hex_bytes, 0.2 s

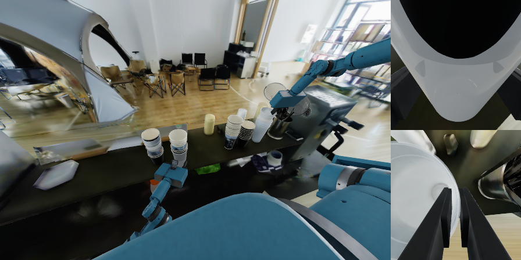R 484 410 665, -7 94 34, 99 2 17, 7. L -83 609 448, 29 25 92, 96 -1 -29, 62. Base. Head -23 40. Camera 645, 0 64 77, 100 -1 0

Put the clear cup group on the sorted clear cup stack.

7CB80A88E7FB7FA803F0D8008008008008008002B7800800800800800
